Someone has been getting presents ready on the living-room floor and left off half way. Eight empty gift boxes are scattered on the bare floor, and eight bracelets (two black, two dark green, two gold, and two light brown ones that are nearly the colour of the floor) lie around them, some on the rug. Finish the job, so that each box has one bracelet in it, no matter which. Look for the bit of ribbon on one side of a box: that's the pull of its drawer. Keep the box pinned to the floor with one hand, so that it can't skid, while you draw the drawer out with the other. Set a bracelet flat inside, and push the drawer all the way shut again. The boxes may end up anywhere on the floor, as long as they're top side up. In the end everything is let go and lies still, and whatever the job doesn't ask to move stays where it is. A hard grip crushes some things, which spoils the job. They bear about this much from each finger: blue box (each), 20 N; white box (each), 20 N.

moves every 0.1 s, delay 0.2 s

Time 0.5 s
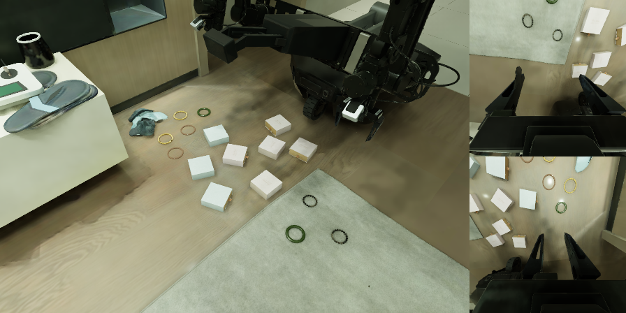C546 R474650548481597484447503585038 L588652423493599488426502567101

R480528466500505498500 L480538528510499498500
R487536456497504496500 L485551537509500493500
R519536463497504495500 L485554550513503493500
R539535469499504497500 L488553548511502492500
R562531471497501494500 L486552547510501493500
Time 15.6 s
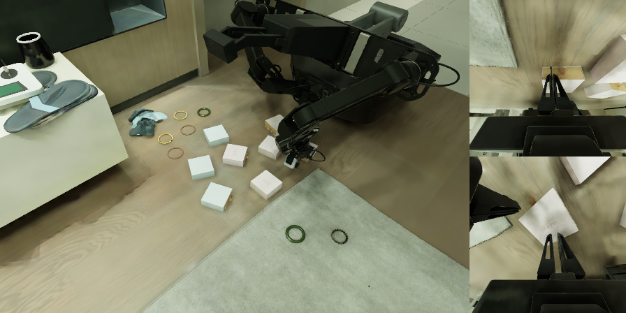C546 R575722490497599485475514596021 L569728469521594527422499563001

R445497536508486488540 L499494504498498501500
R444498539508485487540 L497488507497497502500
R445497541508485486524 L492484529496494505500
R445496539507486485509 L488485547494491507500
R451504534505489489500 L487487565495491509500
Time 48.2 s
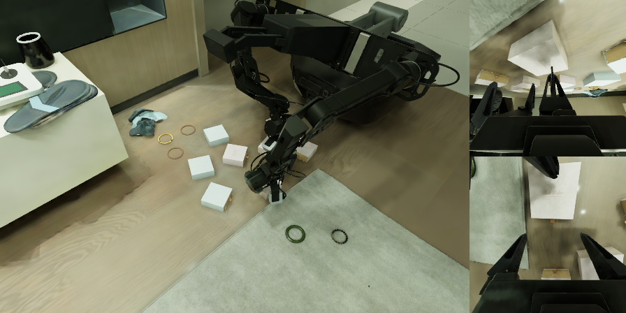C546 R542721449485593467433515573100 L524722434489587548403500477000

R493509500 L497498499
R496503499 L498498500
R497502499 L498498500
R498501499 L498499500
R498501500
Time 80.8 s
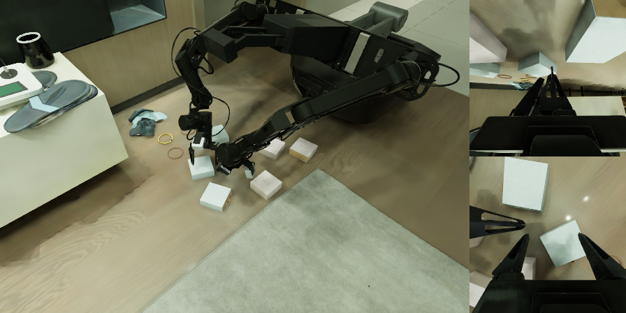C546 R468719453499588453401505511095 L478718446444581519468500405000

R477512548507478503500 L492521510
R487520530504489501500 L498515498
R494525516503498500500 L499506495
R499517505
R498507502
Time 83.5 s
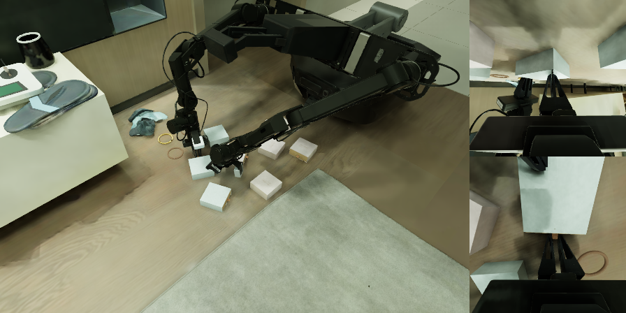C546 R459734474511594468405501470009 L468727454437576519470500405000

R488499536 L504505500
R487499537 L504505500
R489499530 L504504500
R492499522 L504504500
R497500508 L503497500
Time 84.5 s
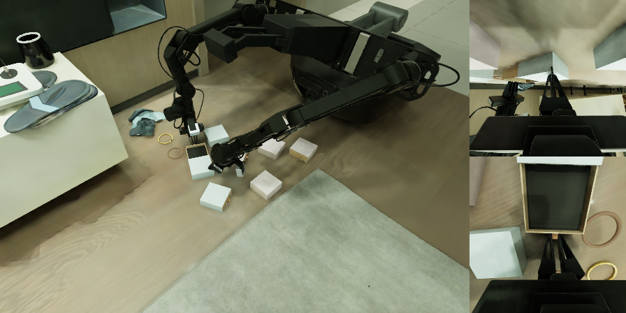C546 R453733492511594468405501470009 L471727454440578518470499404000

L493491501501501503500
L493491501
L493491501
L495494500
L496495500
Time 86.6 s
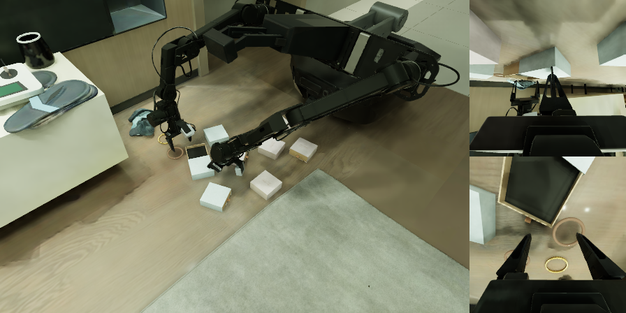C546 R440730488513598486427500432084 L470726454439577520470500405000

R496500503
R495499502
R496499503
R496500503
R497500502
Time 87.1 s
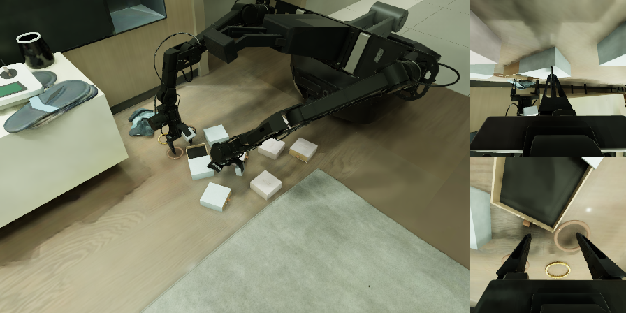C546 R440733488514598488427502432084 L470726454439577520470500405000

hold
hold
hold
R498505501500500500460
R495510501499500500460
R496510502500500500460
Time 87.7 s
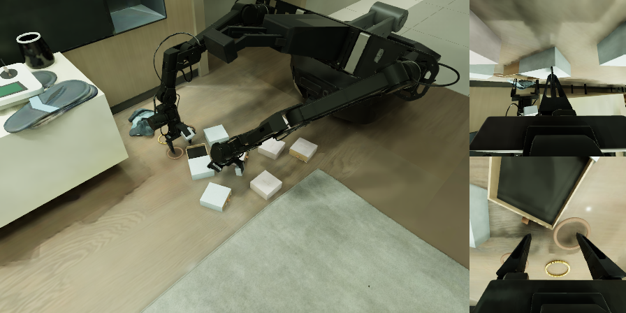C546 R440733489513598488427501432084 L470726454439577520470500405000

R500509503501499500460
R501505500500499500462
R500503499500500500479
R500501499500500501494
R500500499500500501494
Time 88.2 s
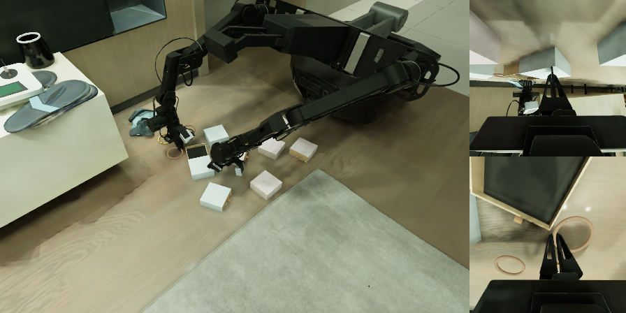C546 R438736489513598487427501432006 L470726454439577520470500405000

R502491499500500500494
R503481499
R504465498501497500494
R505454496501495500494
R520465493501492499494
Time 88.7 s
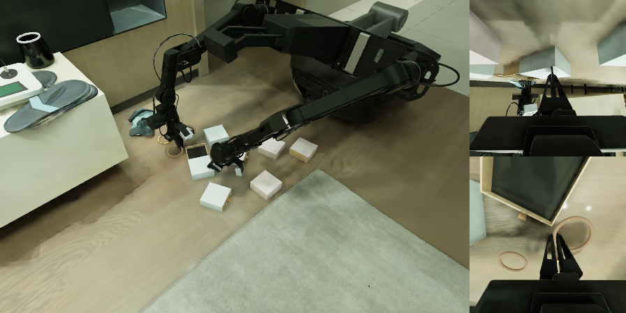C546 R438734490512598488427501432006 L470726454439577520470500405000

R533481493502491500494
R552490495505485498494
R560488497507479497494
R548494496504482498494
R532502496502488499494
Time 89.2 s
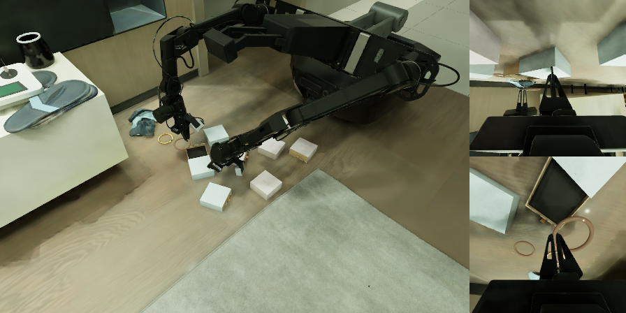C546 R450720488512599497441505419006 L470726454439577520470500405000

R515514500501495499494
R507520499
R502514499
R498505499
R499499498
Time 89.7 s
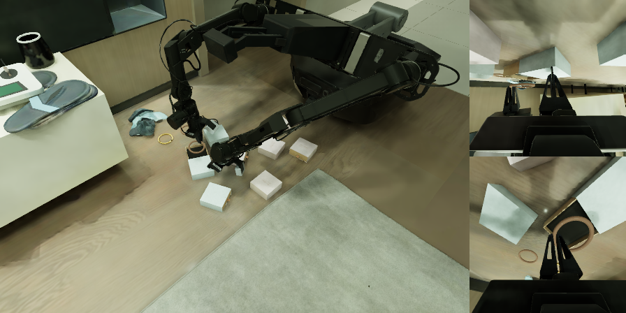C546 R461722487514599502453508412006 L470726454439577520470500405000

R499499498
hold
hold
R501503499501500500494
R501507499501501499494
R501511499
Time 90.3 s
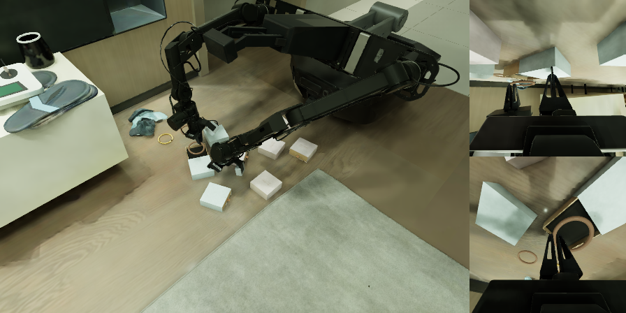C546 R461724487513599502453508412006 L470726454439577520470500405000

R501514502
R502511499
R503508496
R502504496
R501501497
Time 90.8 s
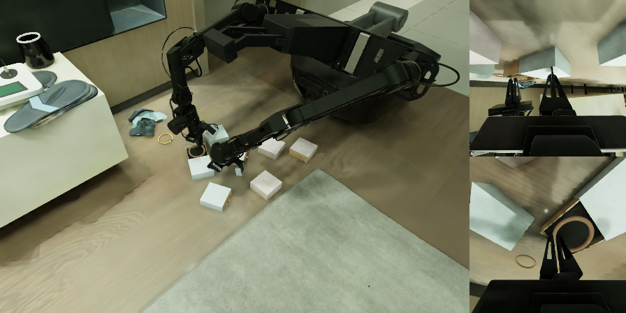C546 R461728487514599502453509412006 L470726454439577520470500405000

R501500498
R502500499
R502500499
R502500499
R502500499
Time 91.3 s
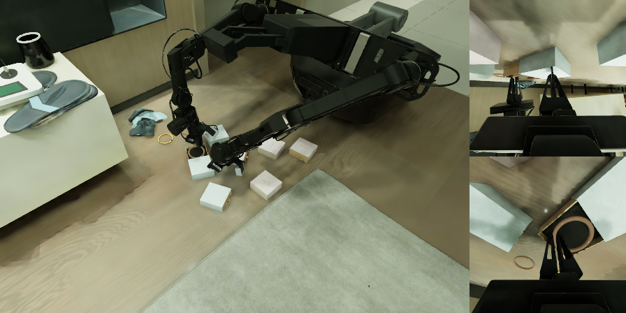C546 R461729486514599502453508412006 L470726454439577520470500405000

hold
hold
hold
R500499500500500500514
R500499500500500500508
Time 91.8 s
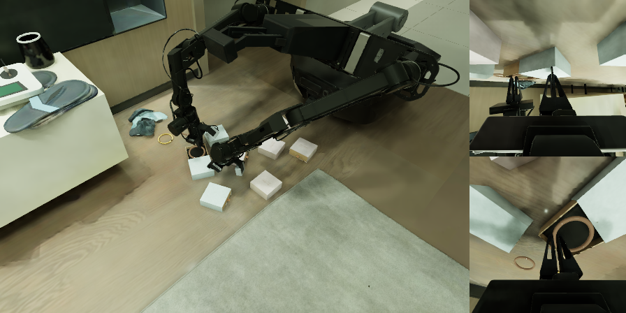C546 R461729486514599502453509412006 L470726454439577520470500405000

R500489500
R499480500
R496481505496512501500
R494489511492525501500
R495499521490533498500
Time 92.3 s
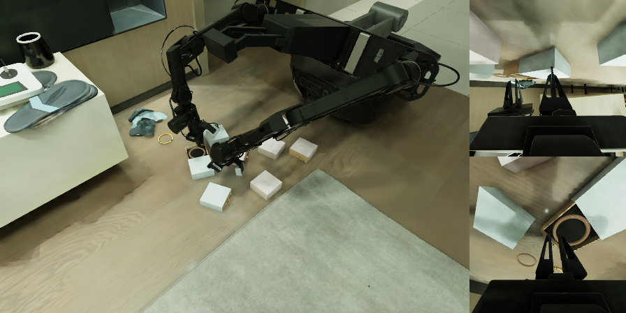C546 R461725485514599500449508414014 L470726454439577520470500405000

R495504525488538496500
R496509527489537494500
R497512528490533492500
R499521514495518496500 L500507500
R503528501500504500500 L501514500
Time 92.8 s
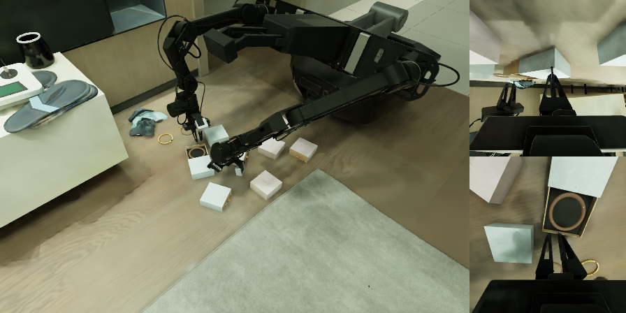C546 R459724491512595470408500461014 L470726454439577520470500405000

R509519478 L502512500
R511506462 L504508501
R511497452 L505506501
R511497451 L505506501
R510498460 L504505501
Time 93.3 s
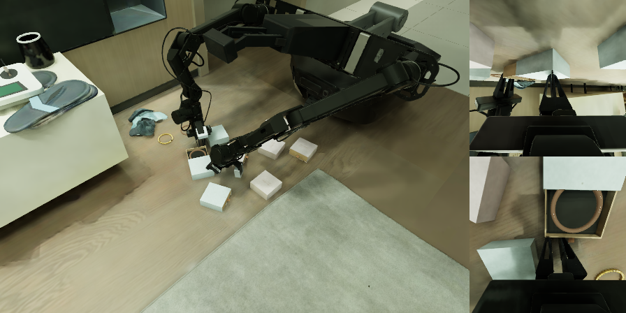C546 R462733486511595470404502471014 L468727454437575519470500405000

R509498468 L504505501
R504499482 L504505501
R501499491 L504505501
R498497502 L504505501
R494495509 L504504501
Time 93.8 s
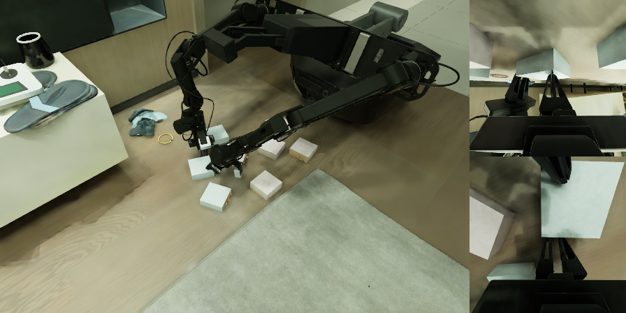C546 R465733472510595469404501471014 L468727454437575519470499405000

R495489510 L502491501
R494484509 L501477501
R497489504 L499479501
R499496502 L493483501
L490487497500499503500
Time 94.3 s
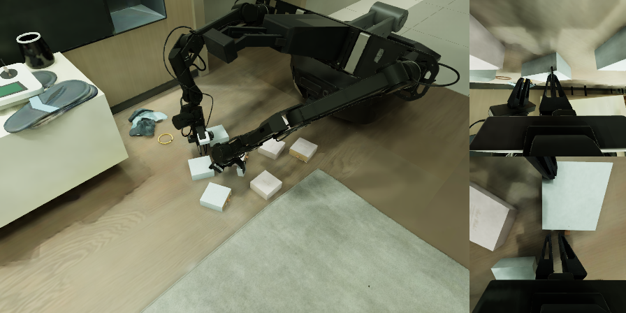C546 R465729474511594467404501471014 L471727454440578519470500405000

R501501502 L490487496500499503500
L490487497500499504500
L489487497501499504500
L491490497
L496495499
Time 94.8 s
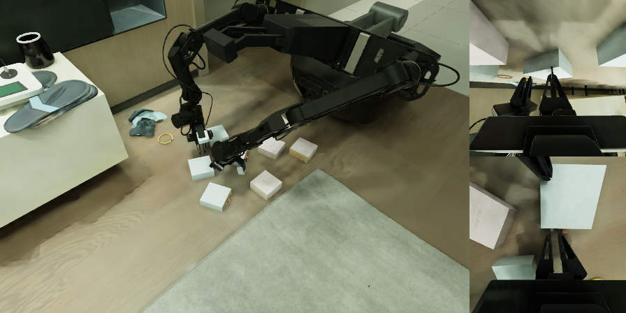C546 R464727474511594467404501471014 L471725455440578519469500405000

L498497499
L498498500
hold
hold
hold
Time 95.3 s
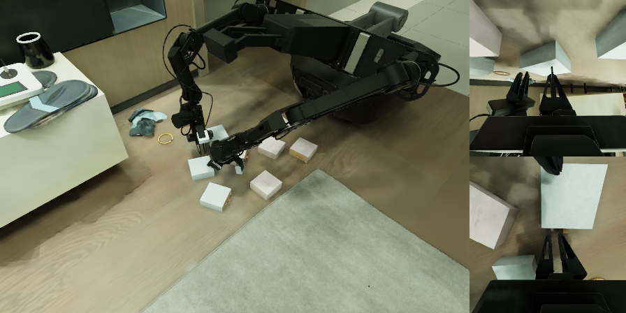C546 R464728474511594467404501471014 L470723454439577519470500405000

hold
R500493505500499500540 L501494505
R501487509500498500540 L502488510
R502484529500498500540 L505487534
R502484547500498501540 L508490553
R506490564502496500540 L512493569
R509493568502496499523 L515498574501502498500
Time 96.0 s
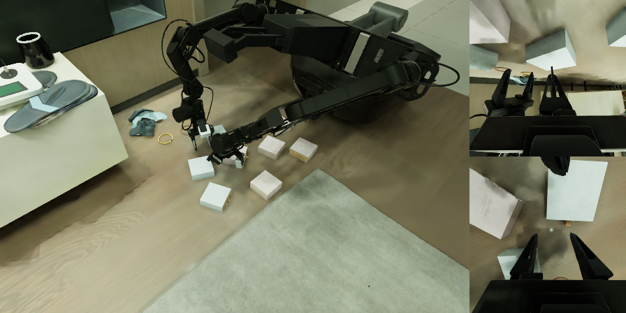C546 R465723481511593466405499468068 L469718460437576518472499404000

R509495569502497500508 L514498572
R509494569502497500500 L510495568
R508501560502497500500 L509502560
R507510553 L509510553
R504517531 L506519528
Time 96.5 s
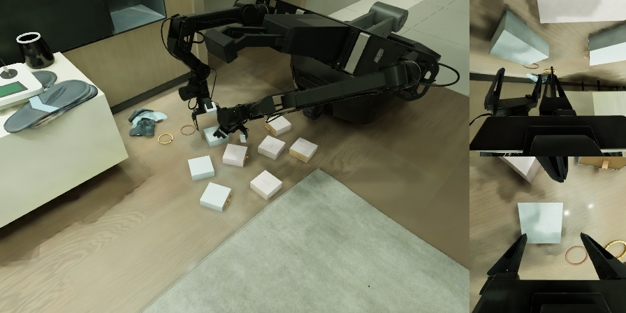C546 R469720512513594468408500462100 L475716494439576520470501405000

R502520515 L503523509
R498512500 L500516497
R496504497 L499508493
R497500498 L499502497
R497500498
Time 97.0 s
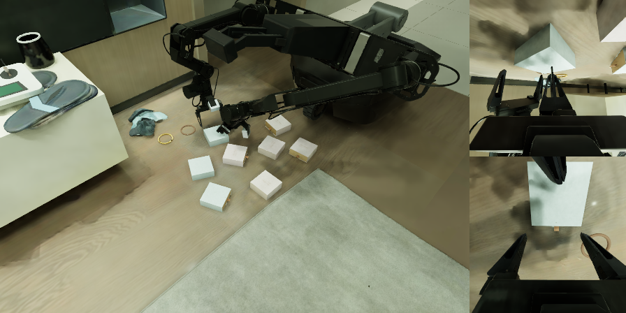C546 R472726523514594470408501461100 L477723505439577520470501405000

R497500499
R497500499
hold
hold
hold
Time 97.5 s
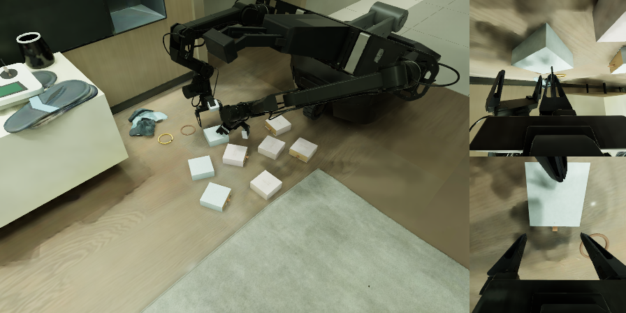C546 R471726523514594469408501461100 L477723504439577519470500404000

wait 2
R501510497499499500460 L500506500
R503520495500499499460 L499512501
R505520496500500499460 L501514501
R505514496500500499460 L503513501
R503507496500500499460 L501511500
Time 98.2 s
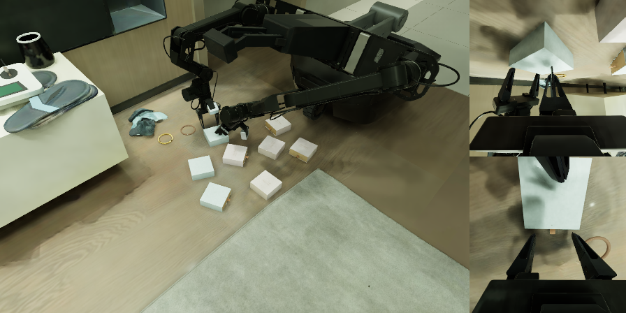C546 R470731522514594469408500461060 L476725504438576519470500404000

R502502497500500500470 L500511499
R502500498500500500486 L501508499
R503500499 L504507499
R500500506 L505507498
R498499512 L505507499
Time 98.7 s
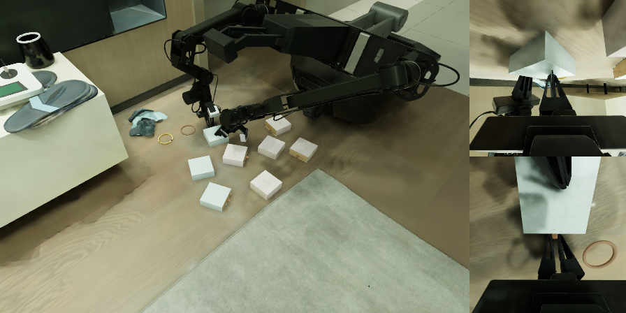C546 R470733521514594469408500460009 L475727505437575520470500404000

R492499524 L505507499
R488500534 L505507498
R487500538 L506507499
R486500538 L505507498
R490500531 L504506498
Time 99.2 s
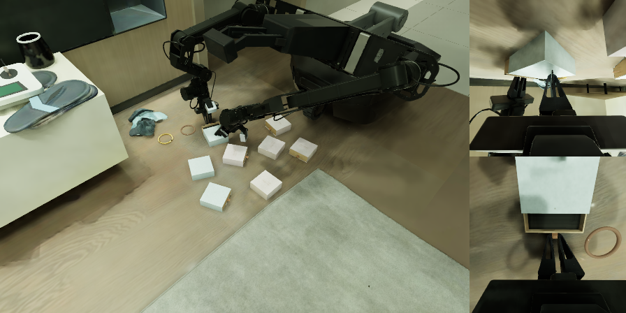C546 R468733528514594468408500460009 L475727505437575520470500404000

R493500524 L504505498
R498500511 L503498498
R501500502 L502490498
R502500498 L500491499
L497491501
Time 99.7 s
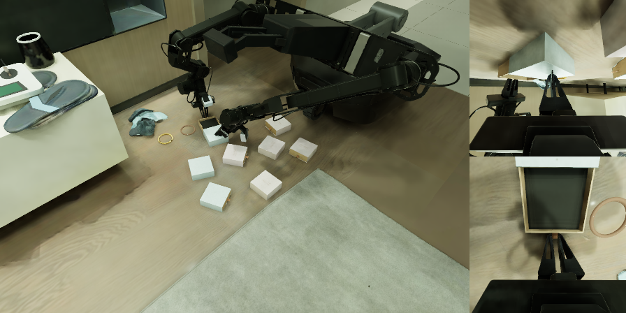C546 R463733539514594468408500460009 L475727505437575519471500404000

R503500500 L495492503
R502500500 L495492503
L494492503
L494492503
L495492503
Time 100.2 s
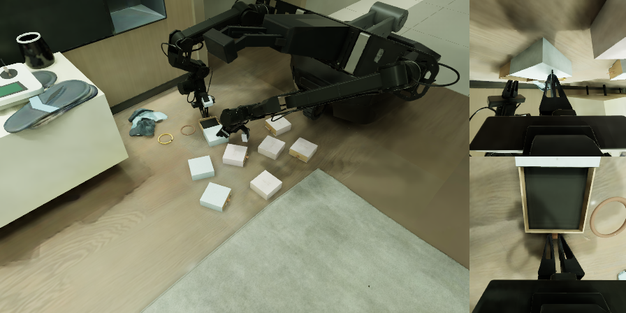C546 R463733539514594468408500461009 L477727503439577519470500404000

L496493503
L496494502
L498496502
L498498501
hold
hold
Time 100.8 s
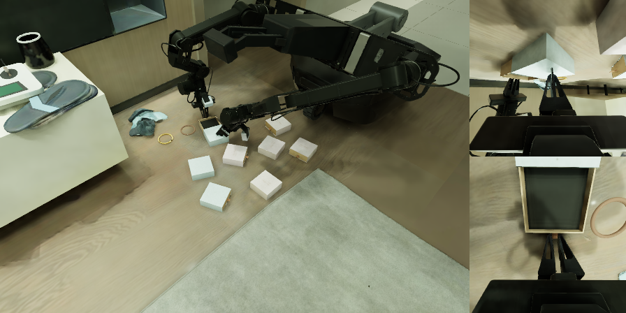C546 R463733539514594469408500461009 L477727505439577519470500405000

L499499499
hold
hold
R499491502500500500540
R497483503500500500540
R486483495504488506540
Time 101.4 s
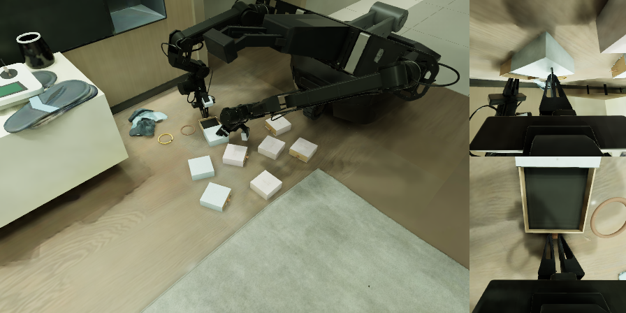C546 R463733539514594469408500461009 L476726504439577519470500405000

R476487489509477513540
R470490478512471515529
R470493472513467514513
R471502472511473509500
R473509473509480506500
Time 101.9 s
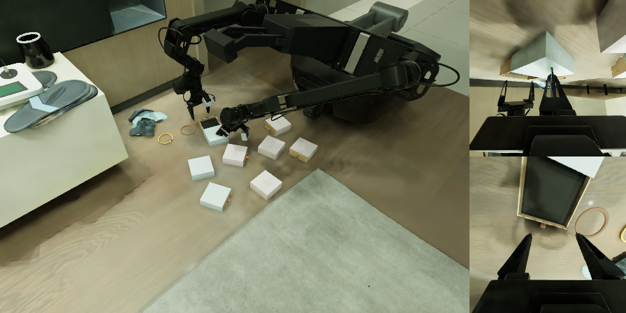C546 R456727537507599489428497431082 L476726505439577519470500405000

R482516483505489503500
R493520491
R498514499
R500506501
R498500499
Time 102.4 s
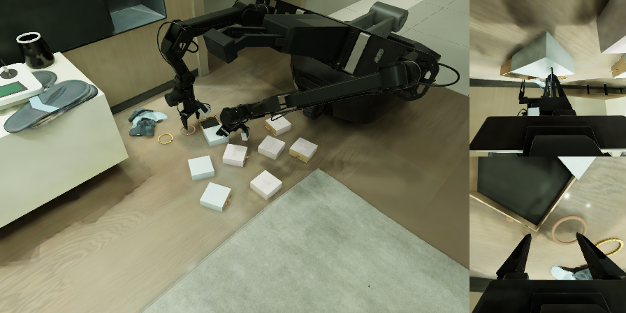C546 R448732529502600500447501415084 L476726505439577520470500405000

R497499498
R497500498
R497500498
R498500499
hold
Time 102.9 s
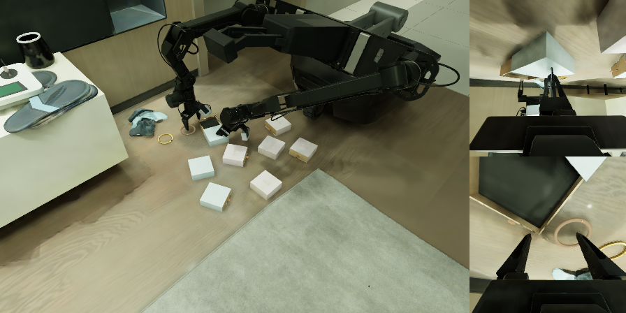C546 R448733529502600501447502415084 L476726505439577519470500405000

hold
R498505501499500500460
R495510502499500500460
R496510502500501501460
R498508503501501501460
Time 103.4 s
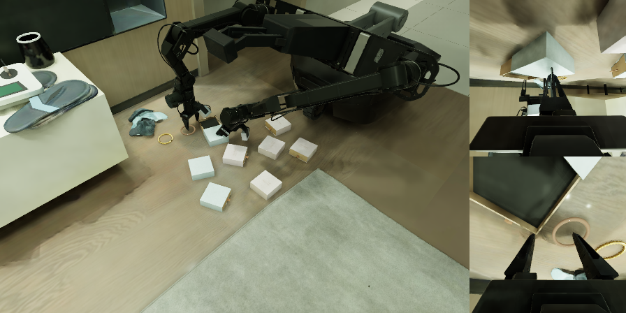C546 R447734528502600500447501415060 L476726505439577519470500405000

R499505502500500500462
R499504501500500500479
R499501501500501500493
R499500501500501500493
R499491502500500500493
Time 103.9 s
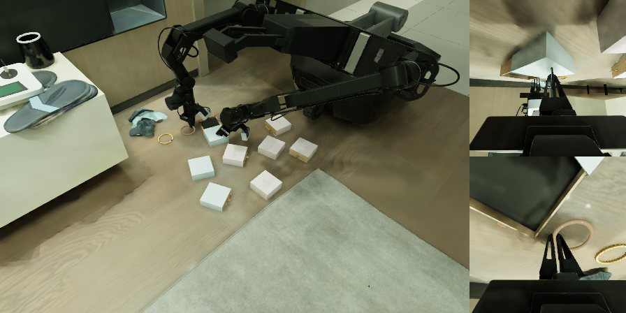C546 R447736529501600500447500415007 L476726505439577519470500405000

R499481502
R505470503502497501493
R511466504503494502493
R535468510505492502493
R556472514506490501493
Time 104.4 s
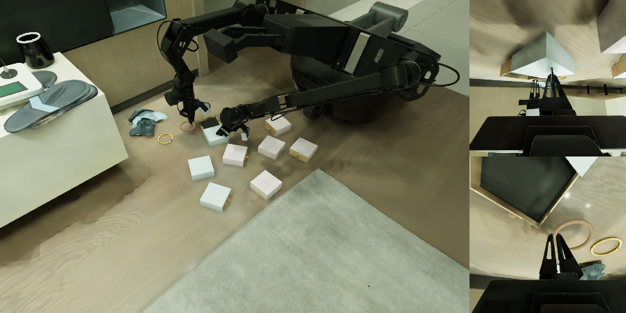C546 R447729529500600501450501413007 L476726505439577519470500405000

R564484517505491498493
R560495518505493497493
R535508511503496498493
R517518505
R501513501
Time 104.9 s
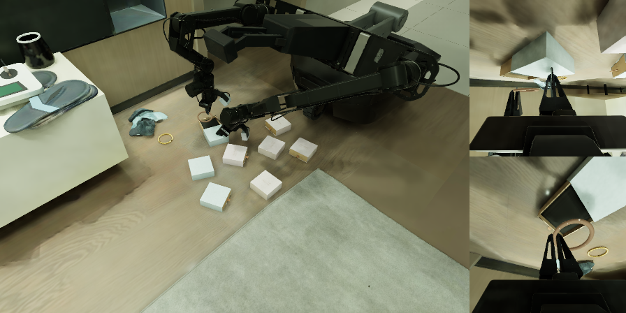C546 R469720535496600509463507407007 L476726505439577519470500405000

R498505500
R497501501
R497500501
R498500501
R498500502
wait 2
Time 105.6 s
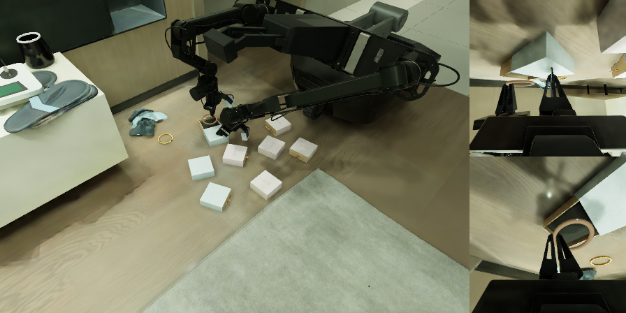C546 R472724536498599510464508407007 L476726505439577519470500405000

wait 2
R500504500
R501507500
R500511500
R500514500
R501512498
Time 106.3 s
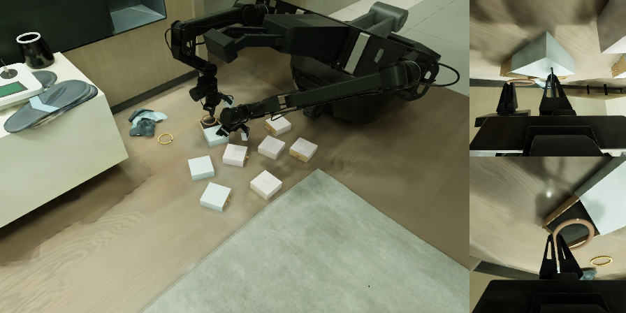C546 R471725536497600510464508407007 L476726505439577519470500405000

R504508496
R504504497
R503502497
R502501498
R503501498
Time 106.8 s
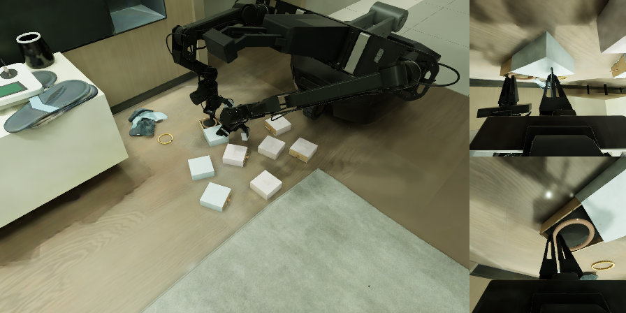C546 R471729535497600509464508407007 L476726505439577519470500405000

R503500499
R503500499
R502500499
hold
hold
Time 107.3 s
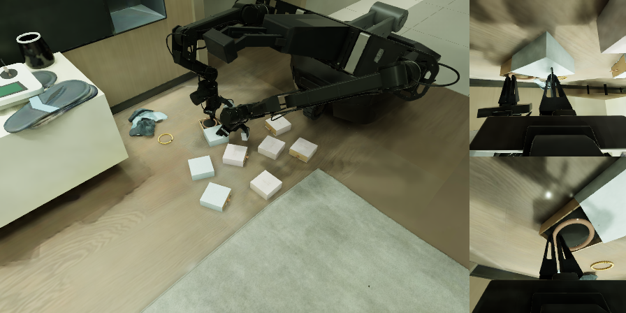C546 R471729535497600509464507407007 L476726505439577519470500405000

hold
hold
R500500500500500500514
R500499500500500500507
R500490500
R500481500
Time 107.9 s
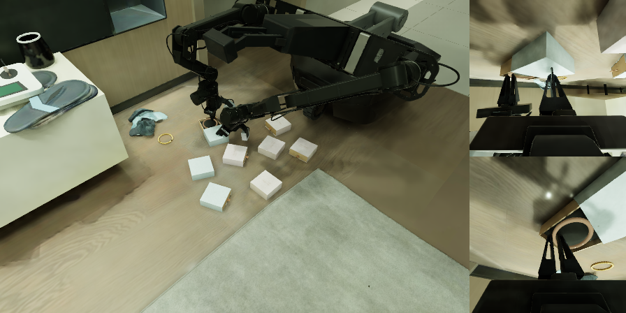C546 R472729535497600509464508407012 L476726505439577519470500405000

R493482502495509498500
R487487504490518497500
R479495512488527495500
R478500513485534492500
R474503514486535490500
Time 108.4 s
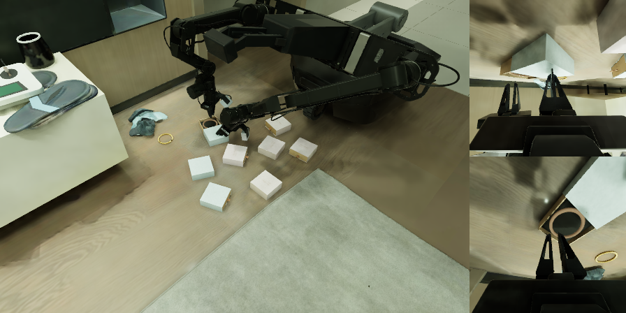C546 R470724534503600499447501415013 L476726505439577519470500405000

R474505514486534488500
R474512513490525491500 L501508500
R474518513495515494500 L502515500
R489520498498507497500 L502513499
R501519484 L504508500
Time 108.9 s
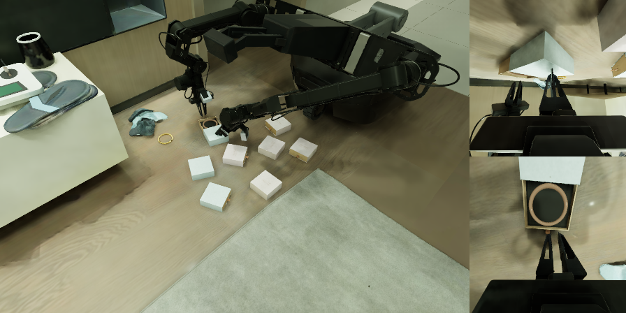C546 R460726538514594470410500457013 L475727504438576519470500404000

R512510468 L505507499
R515502461 L505506499
R516498458 L506507500
R515497457 L505507499
R512497464 L505506499
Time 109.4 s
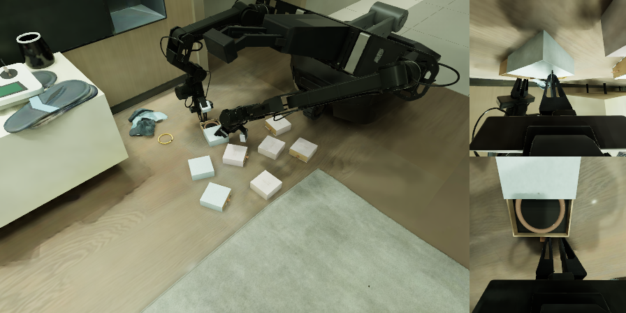C546 R462733528514595470408501461013 L474727504437575520471500404000

R509497471 L506507500
R504498484 L505506499
R502498491 L505505499
R499497499497500500500 L504505499
R496496506497499500500 L504505500
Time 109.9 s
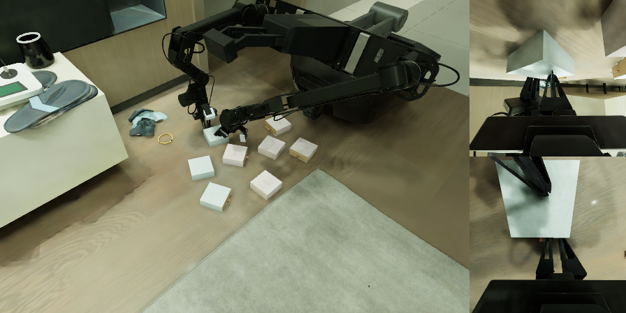C546 R466733518513595472408501461013 L474727504437575519471500404000

R495489507 L503491500
R495484508 L502478499
R496488505 L499480501
R497495504 L492482504502500503500
R498499503 L488483504502499504500
